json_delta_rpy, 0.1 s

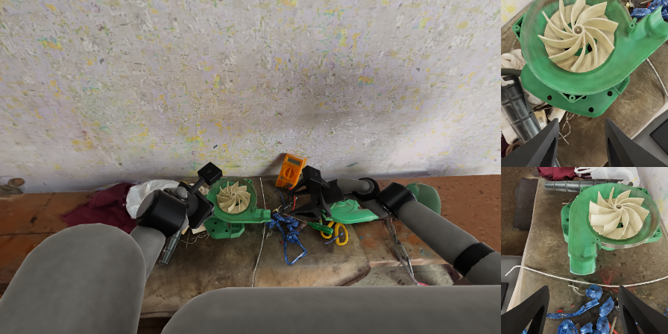R 459 -54 168, 5 85 -52, 100 -2 7, 58. L 434 179 183, 44 -29 -85, -66 -75 -8, 39. Base. Camera 66 59 728, 69 0 -73, -1 -100 -1

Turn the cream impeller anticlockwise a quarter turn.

{"done": true}
